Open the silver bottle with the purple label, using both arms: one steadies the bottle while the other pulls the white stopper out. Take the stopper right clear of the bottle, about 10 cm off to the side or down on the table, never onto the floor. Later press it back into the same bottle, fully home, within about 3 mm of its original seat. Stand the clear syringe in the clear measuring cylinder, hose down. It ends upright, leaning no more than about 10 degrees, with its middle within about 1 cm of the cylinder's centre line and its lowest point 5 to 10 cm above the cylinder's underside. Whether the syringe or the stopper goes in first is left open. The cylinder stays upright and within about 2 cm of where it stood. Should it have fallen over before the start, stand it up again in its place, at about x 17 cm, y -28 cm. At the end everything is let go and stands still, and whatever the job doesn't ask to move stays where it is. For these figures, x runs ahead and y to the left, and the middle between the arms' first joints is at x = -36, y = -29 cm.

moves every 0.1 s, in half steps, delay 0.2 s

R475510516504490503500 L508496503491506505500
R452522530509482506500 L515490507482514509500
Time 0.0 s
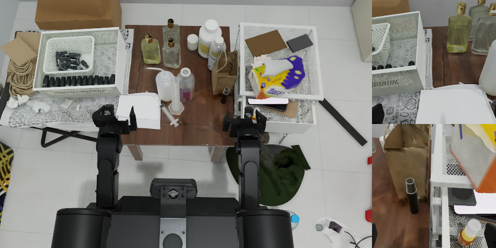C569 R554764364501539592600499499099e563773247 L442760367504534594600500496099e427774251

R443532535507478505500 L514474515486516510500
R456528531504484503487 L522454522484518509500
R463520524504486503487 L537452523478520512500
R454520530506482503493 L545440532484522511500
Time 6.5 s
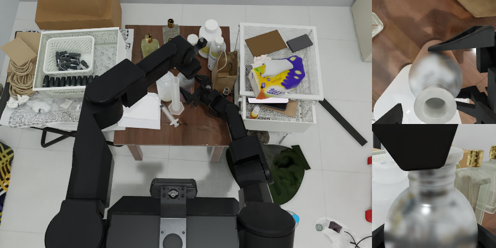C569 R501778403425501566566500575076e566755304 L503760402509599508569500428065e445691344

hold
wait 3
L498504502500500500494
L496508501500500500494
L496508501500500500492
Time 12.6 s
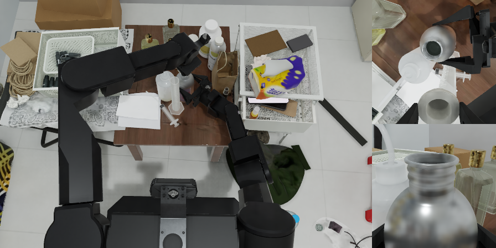C569 R501778403424501565565500576076e566755304 L500736395497597522567519428036e440664342

L502560521501496504490
L499560508502498502490
L498562502
L502546498
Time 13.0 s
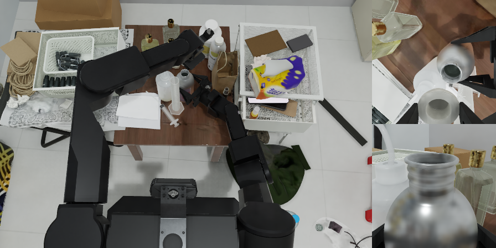C569 R501778403424501565565500576076e566755304 L502741403492596528567526431036e448668343

L507538497
L506534499502500502490
L505540497
L505540495
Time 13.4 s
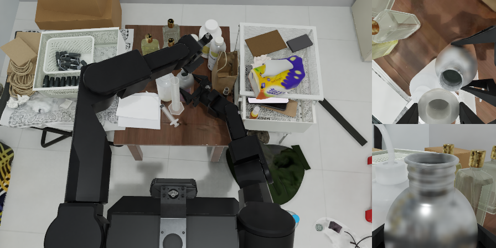C569 R501778403424501565565500576076e566755304 L501746403492596528567526431036e449671343

L505536497
L504532499
L505534497
L505532497
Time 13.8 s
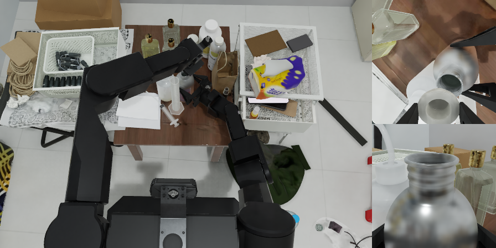C569 R501778403424501565565500576076e566755304 L501751403491595529567527431036e450674344

L505528497
L505520497
L505518497
L505518497
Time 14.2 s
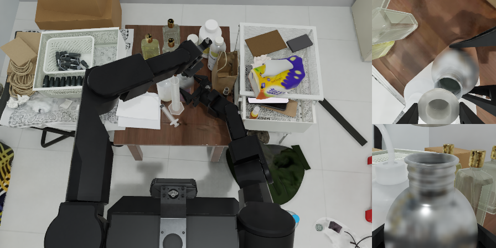C569 R501778403424501565565500576076e566755304 L501753403491595529567527431036e450675344

L505518497
L505514497
L502506498
hold
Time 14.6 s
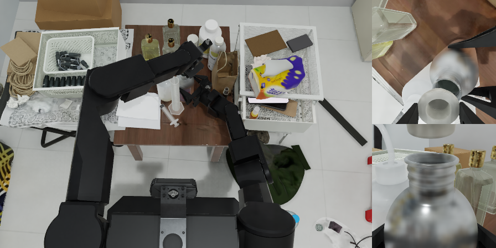C569 R501778403424501565565500576076e566755304 L502754403490595528567527431036e451676344

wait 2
L500508500
L500514500
L500516500
L500516500
L502512500
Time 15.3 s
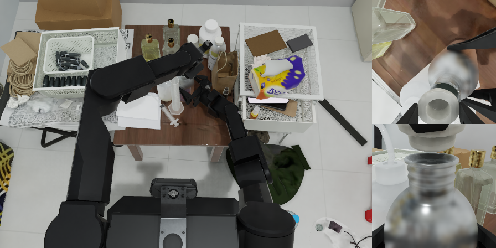C569 R501778403424501565565500576076e566755304 L502756403490595528567527431036e451677344

L502510498
L505508495
L508508491
L510510490496500499490
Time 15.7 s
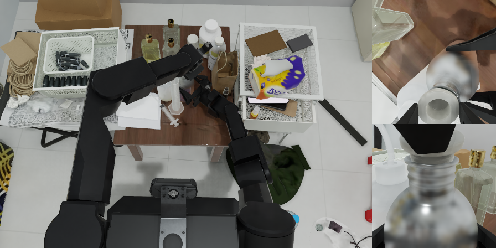C569 R501778403424501565565500576076e566755304 L502758403490595528567527431036e452679344

L508514489492502497490e494520501
L506516491484502487490e481526503
L501518494476498475490
L492518497472496473490
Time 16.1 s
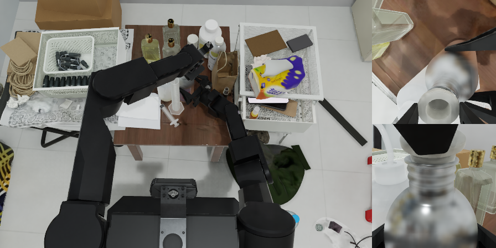C569 R501778403425501566566500575076e566755304 L503758403491596527567526430036e452680344

L490512498472498475490
L492510499483496483490
L494508499493496495490
L497506495
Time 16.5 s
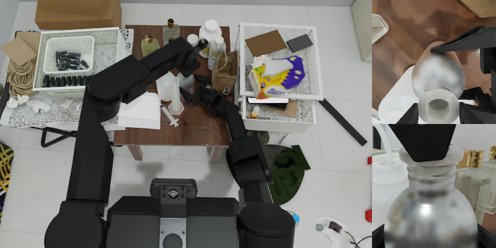C569 R501778403425501566566500575076e566755304 L503760403507599511569503427036e448684344

L496508497
L494506497
L494506497
L499506496
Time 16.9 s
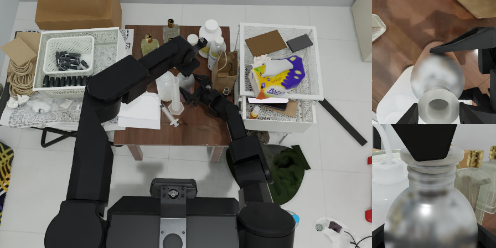C569 R501778403425501566566500575076e566755304 L503760403508599510569502427036e448684344

L499506496
L498506498
L498506498
L498506498
L498506498
L498506498
L498504498500500500527
L498502498500500500527
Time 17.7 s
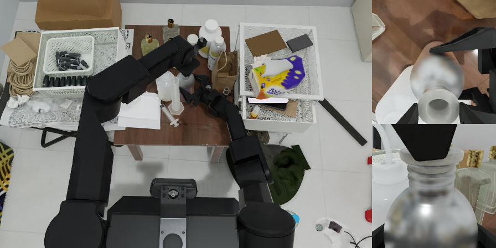C569 R501778403425501566566500575076e566755304 L503760403509599510569501428036e448685344

R500500500500500500514 L497486495500500500522
R500502500500500500509 L498454502
R522500482500500500507 L511438496506518503500
R543502463 L524426492507534505500
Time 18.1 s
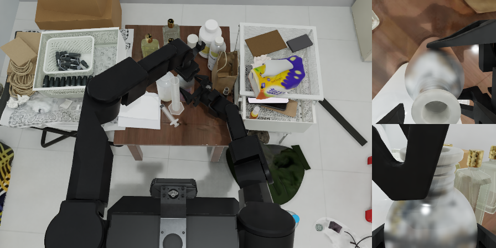C569 R501778403425501566566500575077e566755304 L502763401508599507570499429061e447687344

R562500450 L535430486511540508500
R570510448 L534444480510540510500
R550498458500516500500 L538454468508542510500
R534486471498530500500 L542456469508544510500
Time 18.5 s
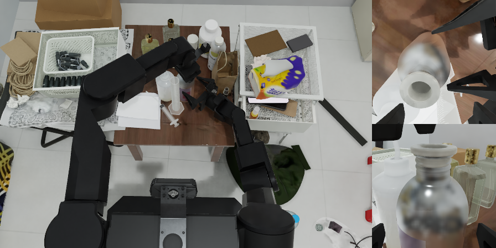C569 R508778397424501565565500576084e571758297 L503757396506600505556501417061e446682344

R521476461499528504500 L536460470508544510500
R516468456499524506500 L533466473511542508500
R529462452499526504500 L527472476509538508500
R540456446501526504500 L522474480509534508500
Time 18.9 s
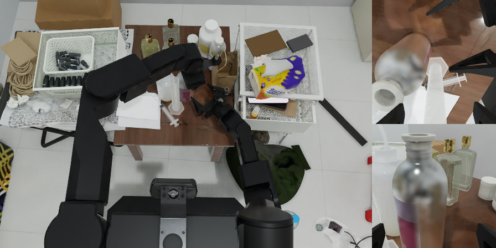C569 R516778391437506578578500563084e573765282 L508756389501600504530503405061e448679344

R534462447501520504500 L521474487511528506500
R534464447501518504500 L519476487509528506500
R540460448499520504500 L517478487509532506500
R542462447500520502500 L517480487509530506500
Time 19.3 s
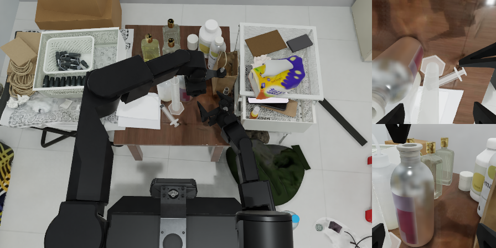C569 R524772382451507587587501549084e571770267 L509757383498600505511505401061e450678344

R546466447500520502500 L515482486507530505500
R552466450500522502500 L512484488509530506500
R552468450500522500500 L512484490509528506500
R551472452498522500500 L510488488507530505500
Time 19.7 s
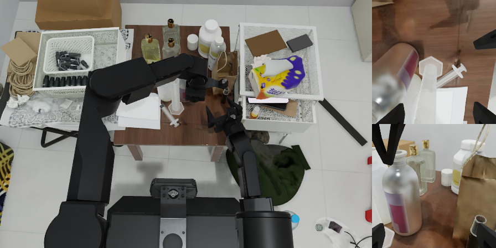C569 R532768374462509592592502538084e571771256 L510760379496600505494505400061e451678344

R557474453496522497500 L510492490509532506500
R557476455494522497500 L508494489507530505500
R555474451494522497500 L504498487505528505500
R554472449497522495500 L502502490507530505500
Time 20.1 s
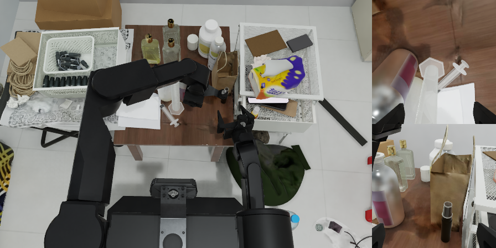C569 R544763365478513597598502522084e569771244 L510763376494599508473506404061e452678344

R550472448497520495500 L502504488505530505500e498506500
R530482467498512498500 L499516484505534505500e496514501
R511490486 L498530477502536502500
R503498496 L485532479501540506500
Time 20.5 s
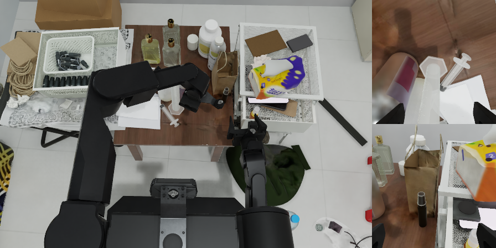C569 R553758357491517598600500509084e568771236 L508767374491599512455507411061e452680344

R503502496 L476536488503540507500
R503502496 L469542490503538507500
R503502496 L466546488501538506500
R503502496 L465546492501536506500e480532500
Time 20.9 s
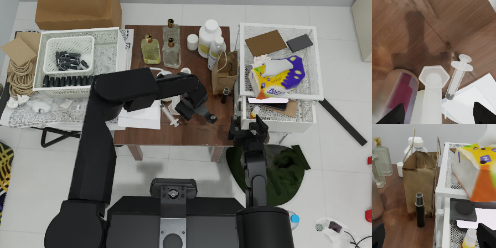C569 R554758356492517598600499508084e568771235 L505776370491598516432506427061e451685344

R503502496 L468540496501530506500e480530498
L480528496500522502500
L489514504502520500500
L490508508504516501500
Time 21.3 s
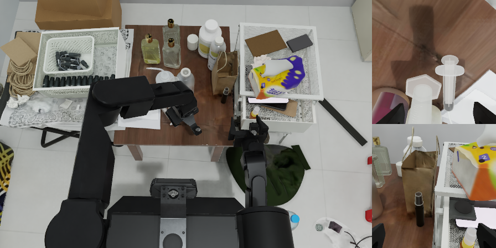C569 R554758356493517598600499507084e568771234 L497787369490598517418501443061e448692344

L486510510504512503500
L487510506502512502500
L493504507502510500500e488508500
L494500509504510501500e486508500
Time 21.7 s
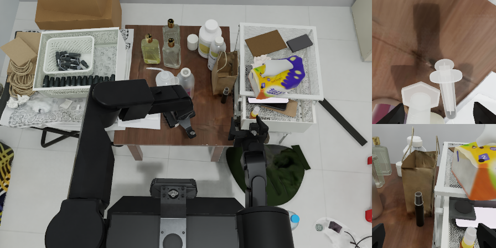C569 R554758356493517598600499507084e568771234 L494792369491598518412500452061e448694344

L499500506501506496500
L500496510504508499500
L498494512504508501500
L497494508502508500500
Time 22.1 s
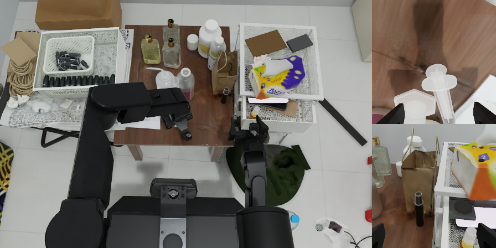C569 R554758356493517598600499507084e568771234 L492796369491598518410500457061e446697344

L500490510504506501500
L502486511e492498501
L502486511e492498501
L509488506
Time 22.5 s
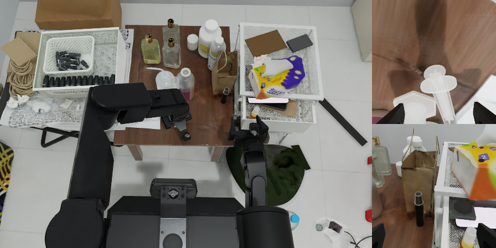C569 R554758356493517598600499507084e568771234 L491797369491598518409499459061e446697343

L506484509
L504482511
L504484511
L502486513
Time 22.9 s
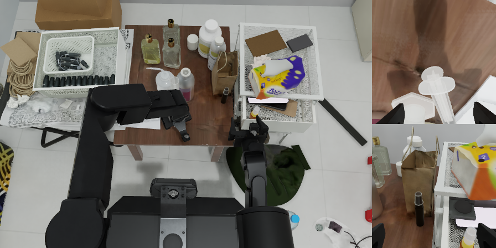C569 R554758356493517598600499507084e568771234 L491797368491598518408499460061e446699343

L502490511
L501496504
hold
hold
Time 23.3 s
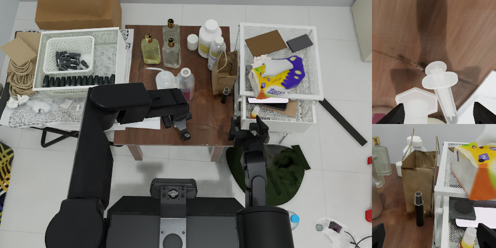C569 R554758356493517598600499507084e568771234 L492796369492598519408500460061e446697343

L497514504
L497530506
L496530499
L491538496
L498544489498498502500
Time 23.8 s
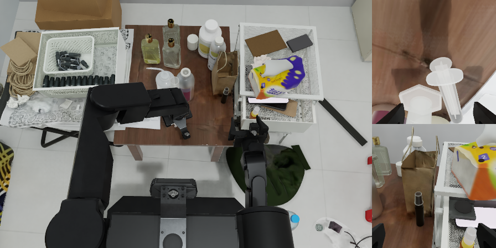C569 R554758356493517598600499507084e568771234 L492796371493598521408502461061e446698343

L496548487e506544491
L498536487e503536492
L505532485494496499500
L501526494
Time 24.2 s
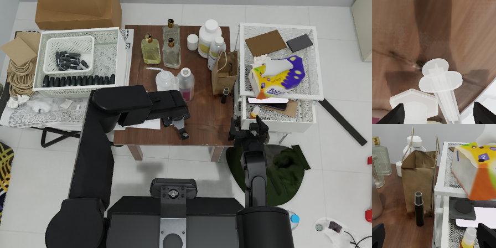C569 R554758356493517598600499507084e568771234 L490801372491597522408501461061e446701343

L499530494
L502534488
L500536486
L500530488
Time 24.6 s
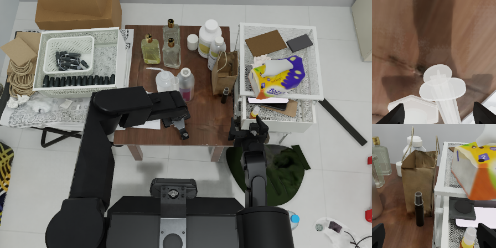C569 R554758356493517598600499507084e568771234 L490803373492597521409502460061e446703342

L500524488e501526494
L500520488e501522494
L505520483494496497500
L500518486496496499500
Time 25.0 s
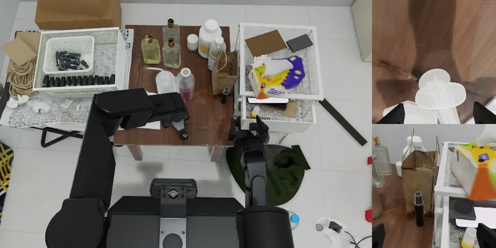C569 R554758356493517598600499507084e568771234 L490805373491597522408500461061e447705342

L500516486
L498514489
L501508494
hold
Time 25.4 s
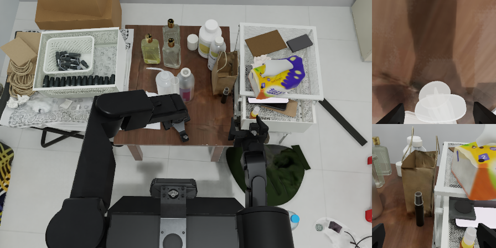C569 R554758356493517598600499507084e568771234 L490807371492598520409500459061e447706342

hold
L503502496
L504500499
hold
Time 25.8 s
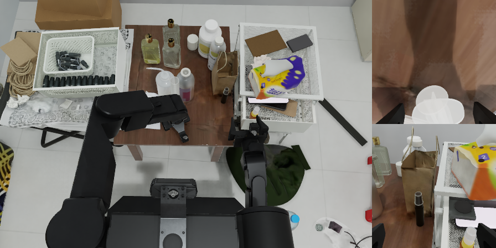C569 R554758356493517598600499507084e568771234 L490807371491598520409500459061e447707342

hold
hold
hold
hold
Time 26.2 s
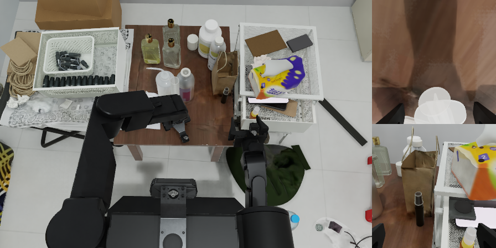C569 R554758356493517598600499507084e568771234 L490807371492598520409500459061e447707341

L500500500500500500460
L500500500500500500460
L498500500500500500473
L500500500500500500481
L498500500498500500481
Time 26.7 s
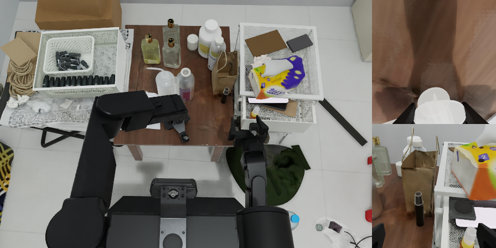C569 R554758356493517598600499507084e568771234 L490807371492598520409500459041e447707341

L500500500500500500481
L498478498
L500458490
L507420473497498483490
L501388470495494469490
L492368476495492462490
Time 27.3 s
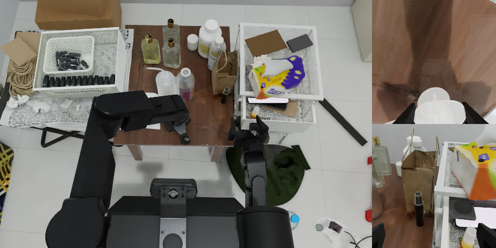C569 R554758356493517598600499507084e568771234 L491806368491598518409499458041e446707342

L493368472491492462490
L500372478490494464490
L496372489490494464490
L490372508490492466490e415460475
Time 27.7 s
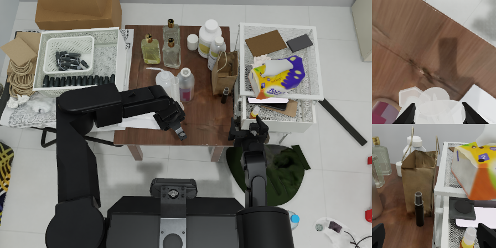C569 R554758356493517598600499507084e568771234 L491783360515598508416517448041e422698340

L487372518488490465490e423462474
L495372528486488463490
L491370537490488468490
L494368548490486468490
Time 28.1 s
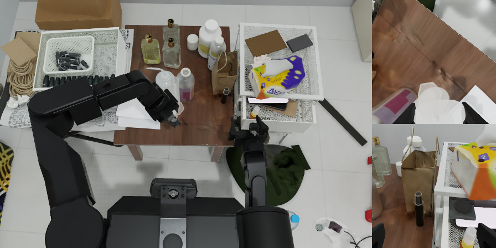C569 R554758356493517598600499507084e568771234 L490760360539592498426530439041e408692336

L490372557487484469490
L491374561487484471490
L495372564487484469490
L499372563485484469490
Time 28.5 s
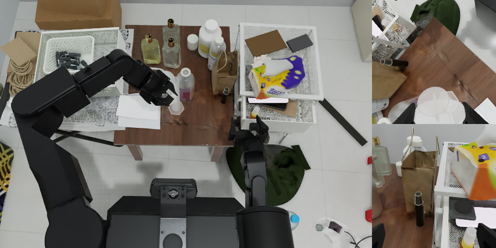C569 R554758356493517598600499507084e568771234 L491737365560579489439537430041e402684334

L501376563485482469490
L507384562485484469490
L511390555485486469490
L512402549483486469490
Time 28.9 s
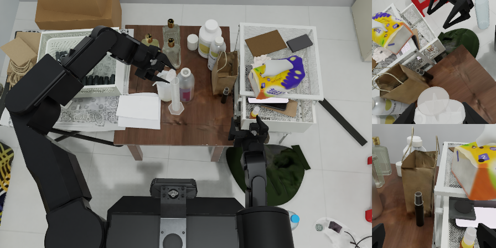C569 R554758356493517598600499507084e568771234 L492714374578561486455538419041e402678334

L506412546485486471490
L505432538483486471490
L505450527483486471490
L501482516487490479490
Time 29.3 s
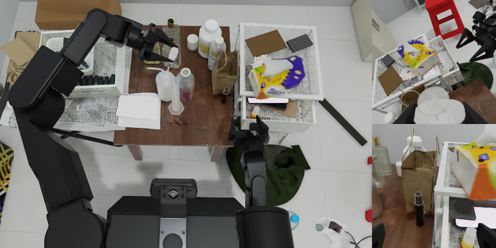C569 R554758356493517598600499507084e568771234 L494699381589542485468535412041e405675335

L495514507494494491490e492506497
L495528507493496493490e492512499
L490522500
L492514499
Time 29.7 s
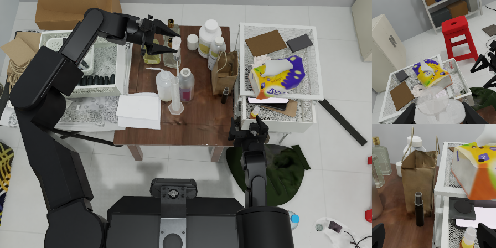C569 R554758356493517598600499507084e568771234 L497691385597523488481531407041e405675335

L492506499
L492506499
L492506499
L492506499
L496506497
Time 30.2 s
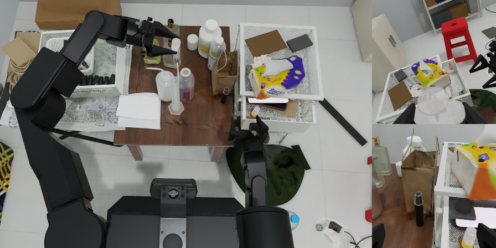C569 R554758356493517598600499507084e568771234 L496693385597522488481530406041e405676335

L501502496
L502504498
hold
hold
